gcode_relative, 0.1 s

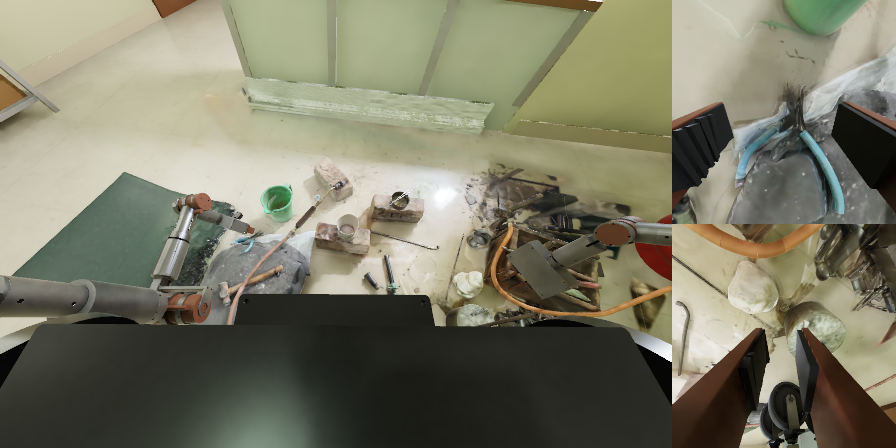R 330 -574 217, -16 19 -97, -95 -31 9, 20. L 592 395 87, 22 -31 -93, -41 -89 20, 72. Base. Camera 154 -1 930, 48 0 -88, 1 -100 1

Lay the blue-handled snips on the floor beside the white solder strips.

T1 G91 G1 X0.0 Y0.0 Z0.0 A0.0 B0.0 C0.0 S19.3
T2 G91 G1 X-0.6 Y0.7 Z-0.6
